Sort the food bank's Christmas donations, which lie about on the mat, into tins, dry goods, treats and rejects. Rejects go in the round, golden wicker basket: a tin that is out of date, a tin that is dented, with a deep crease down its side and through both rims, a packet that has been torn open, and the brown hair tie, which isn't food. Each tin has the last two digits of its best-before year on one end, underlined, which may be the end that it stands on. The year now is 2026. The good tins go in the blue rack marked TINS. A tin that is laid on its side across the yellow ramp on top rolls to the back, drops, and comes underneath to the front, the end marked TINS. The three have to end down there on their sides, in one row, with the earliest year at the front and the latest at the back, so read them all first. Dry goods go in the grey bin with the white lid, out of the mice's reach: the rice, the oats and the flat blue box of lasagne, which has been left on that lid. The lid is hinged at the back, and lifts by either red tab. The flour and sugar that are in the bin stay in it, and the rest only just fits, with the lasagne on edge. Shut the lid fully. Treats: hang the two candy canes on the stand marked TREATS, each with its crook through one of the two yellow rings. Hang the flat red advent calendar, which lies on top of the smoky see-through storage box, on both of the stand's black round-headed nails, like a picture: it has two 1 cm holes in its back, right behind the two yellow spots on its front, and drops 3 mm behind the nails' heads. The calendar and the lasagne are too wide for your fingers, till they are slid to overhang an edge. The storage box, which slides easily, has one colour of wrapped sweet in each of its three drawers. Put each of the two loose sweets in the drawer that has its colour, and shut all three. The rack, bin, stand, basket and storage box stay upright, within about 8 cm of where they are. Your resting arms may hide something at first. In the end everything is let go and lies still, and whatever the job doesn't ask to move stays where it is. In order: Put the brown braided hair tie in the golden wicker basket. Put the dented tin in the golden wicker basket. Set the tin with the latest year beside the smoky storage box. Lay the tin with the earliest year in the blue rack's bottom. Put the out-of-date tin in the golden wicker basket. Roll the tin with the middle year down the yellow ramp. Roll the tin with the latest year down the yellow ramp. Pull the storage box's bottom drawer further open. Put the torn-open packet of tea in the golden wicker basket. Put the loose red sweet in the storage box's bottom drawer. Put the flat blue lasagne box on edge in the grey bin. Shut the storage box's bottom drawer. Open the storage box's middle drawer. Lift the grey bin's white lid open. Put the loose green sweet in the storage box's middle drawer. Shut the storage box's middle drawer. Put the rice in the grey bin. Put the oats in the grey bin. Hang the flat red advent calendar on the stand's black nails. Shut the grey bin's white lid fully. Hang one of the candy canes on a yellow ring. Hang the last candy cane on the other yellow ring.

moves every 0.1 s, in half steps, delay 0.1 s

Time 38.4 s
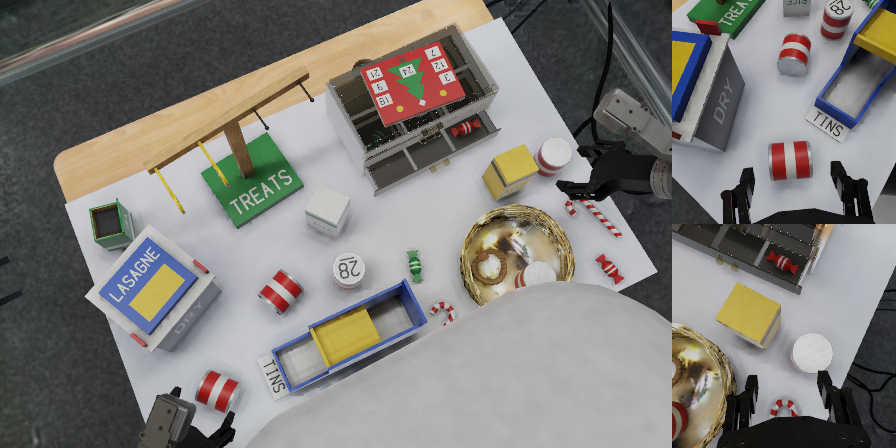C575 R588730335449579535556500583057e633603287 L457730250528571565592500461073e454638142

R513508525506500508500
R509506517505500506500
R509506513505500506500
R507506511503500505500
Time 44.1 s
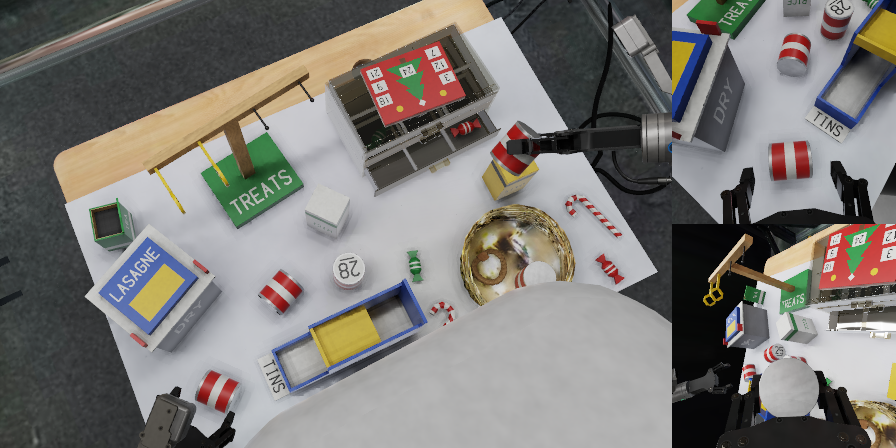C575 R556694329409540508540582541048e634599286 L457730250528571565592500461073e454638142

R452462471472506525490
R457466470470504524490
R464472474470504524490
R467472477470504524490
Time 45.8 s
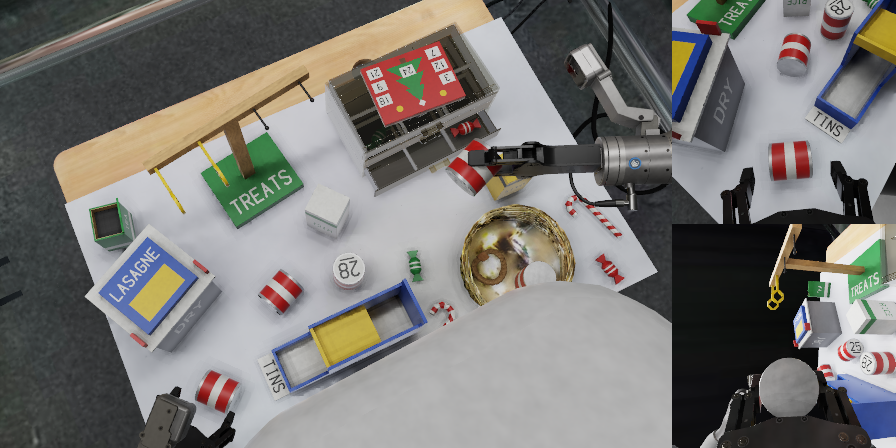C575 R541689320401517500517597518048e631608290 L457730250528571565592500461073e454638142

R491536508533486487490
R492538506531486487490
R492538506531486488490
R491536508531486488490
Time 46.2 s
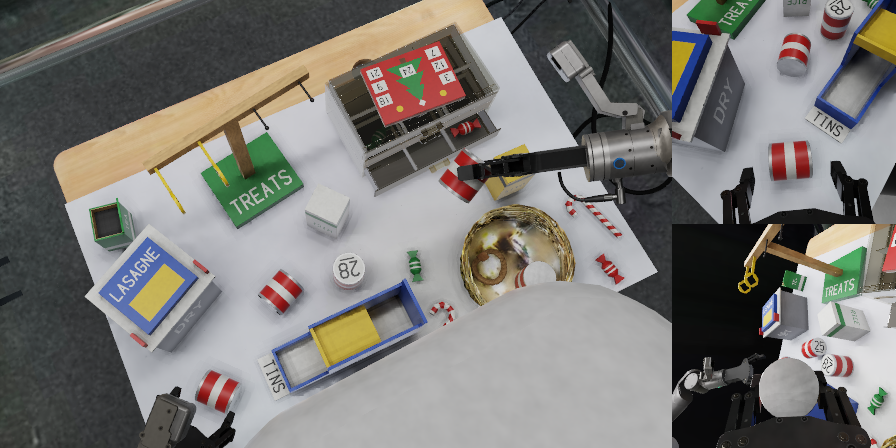C575 R540697321404528494523588541048e629610291 L457730250528571565592500461073e454638142

R492538506531486487490
R492536506531484487490
R491538503531484487490
R490538505531486487490
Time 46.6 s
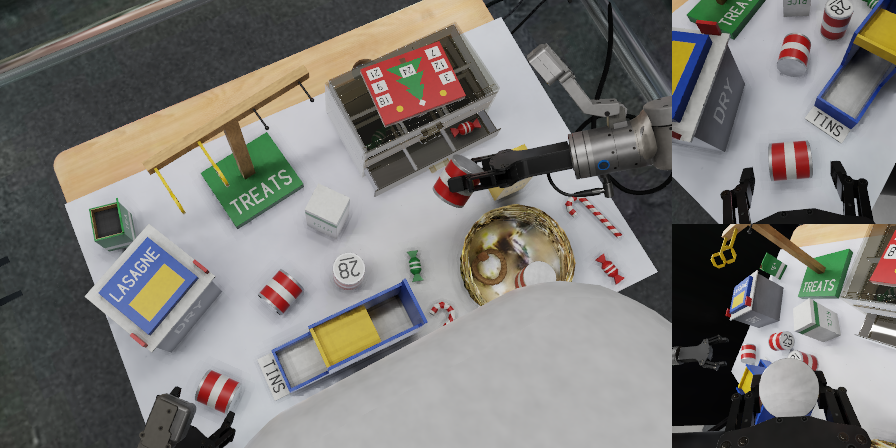C575 R539705322408539491525574562048e627613293 L457730250528571565592500461073e454638142

R493538504531486487490
R491538501531484488490
R491538501531484488490
R491538503531486487490e494514498
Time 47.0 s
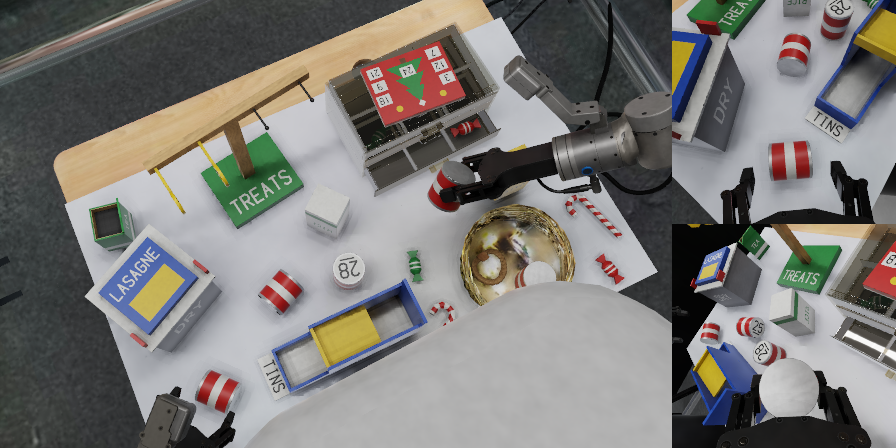C575 R538714322414550492524555580048e625614294 L457730250528571565592500461073e454638142

R493538504531486487490e496514499
R488536498529486488490
R488536498529484488490
R488536498531484488490
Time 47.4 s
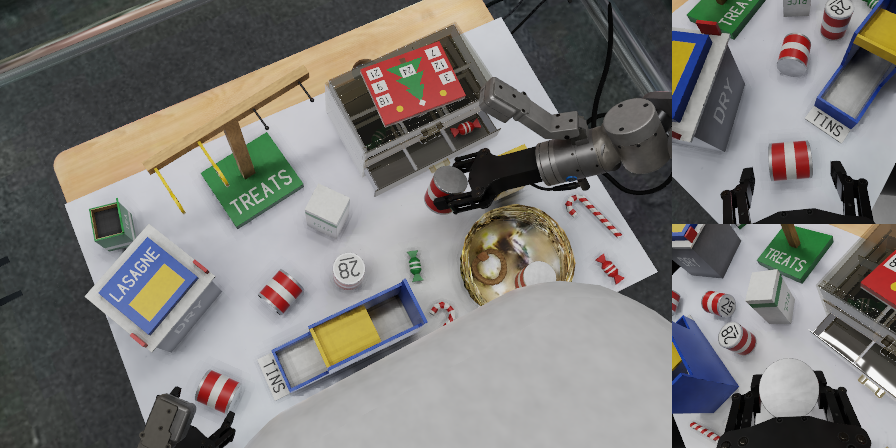C575 R537723323421561496520533592048e624617295 L457730250528571565592500461073e454638142

R487536500531484488490
R488536498529484488490
R487536500529484488490
R485542500521490492490
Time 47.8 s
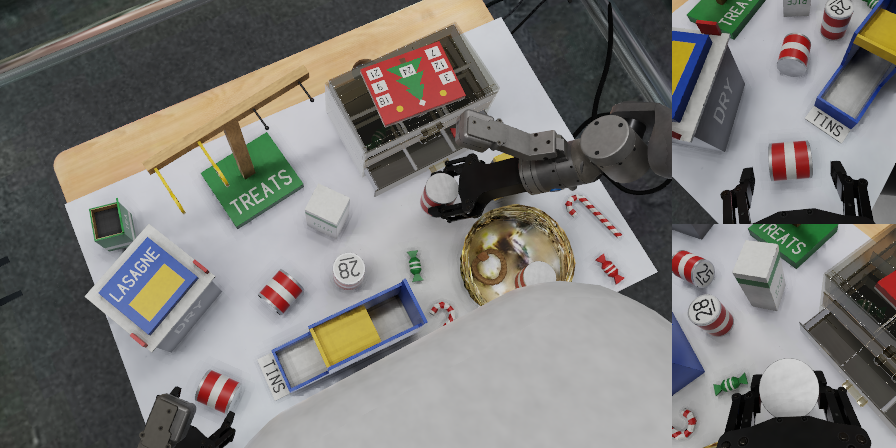C575 R536731324427569502511509599048e621620296 L457730250528571565592500461073e454638142

R484544497509494497490
R489542496505496497490
R492536498505498497490
R494524498
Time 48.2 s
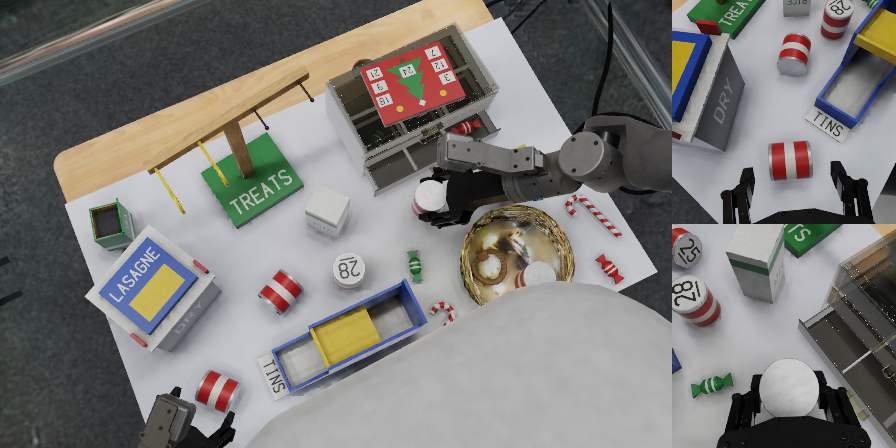C575 R534739324429571505507501600048e617625297 L457730250528571565592500461073e454638142

R495520496
R496518499
R494516498
R496516499
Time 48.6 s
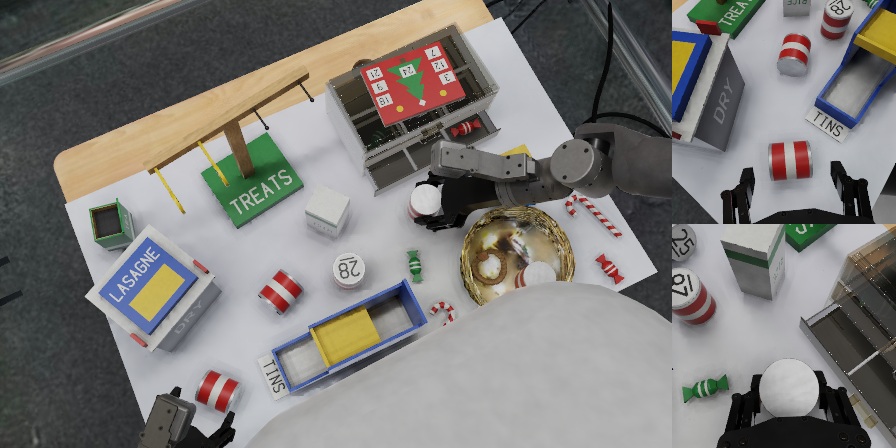C575 R533743324430571505507500600048e615628297 L457730250528571565592500461073e454638142

R496514499e494516492
R497516497e496516493
R496512499
R496506499
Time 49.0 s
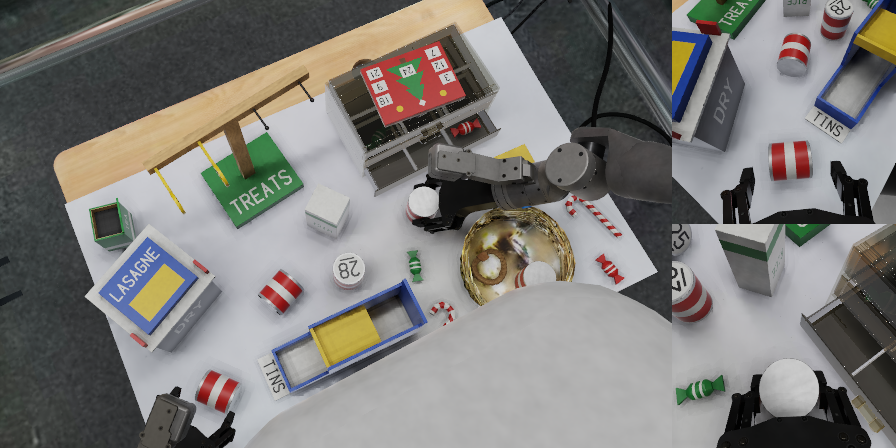C575 R532746324430571505507500600048e614630297 L457730250528571565592500461073e454638142

hold
hold
hold
R498498499500498500516
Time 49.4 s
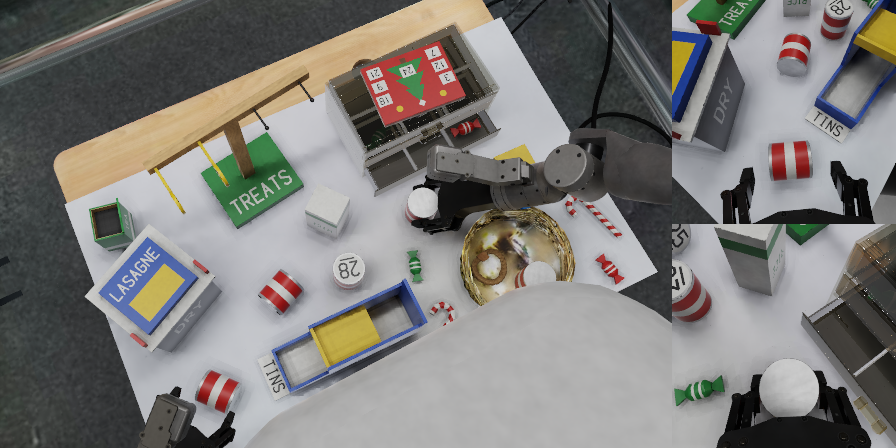C575 R532746324430571505507500600048e613631297 L457730250528571565592500461073e454638142

R498498499500498500516
R498498499502500501514
R500500500
hold
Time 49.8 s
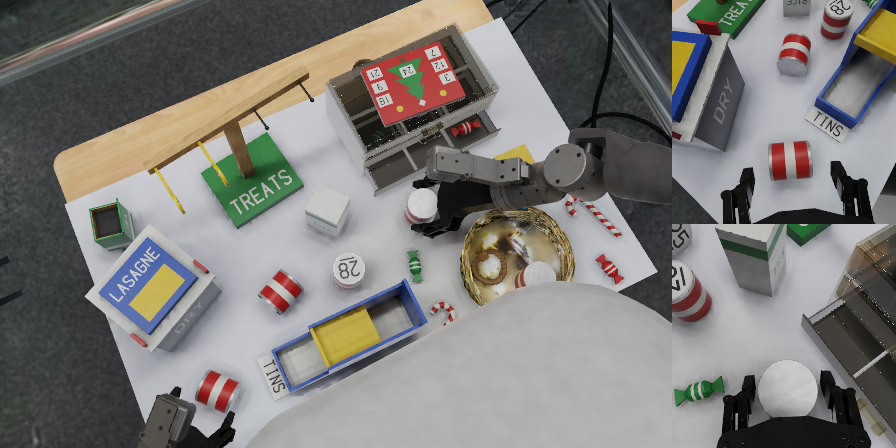C575 R532746324430571505507500600062e613631297 L457730250528571565592500461073e454638142

hold
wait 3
R508472500 L503524509
R515442498 L509548519
R513450504 L507538517
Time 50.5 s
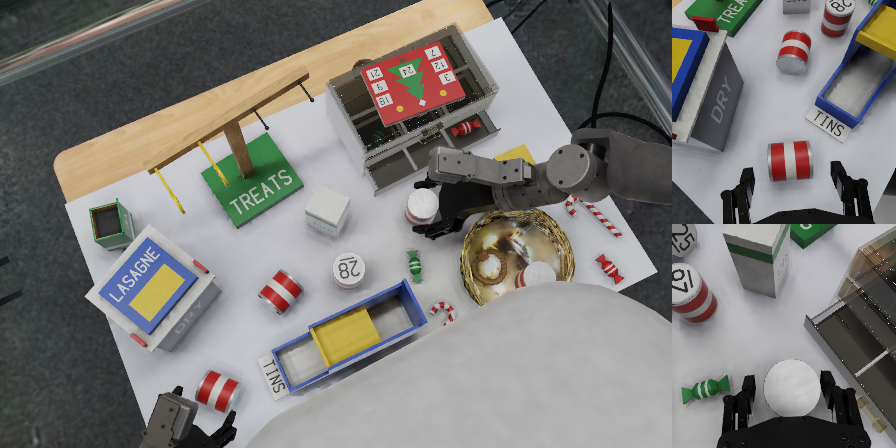C575 R533743323430571505507500600062e615629296 L457733251528571565592500461073e455639143

R501448498500502500500 L505534516
R493436489499506498500 L505542518
R494448494 L504532516
R470464482499508498500 L503522511
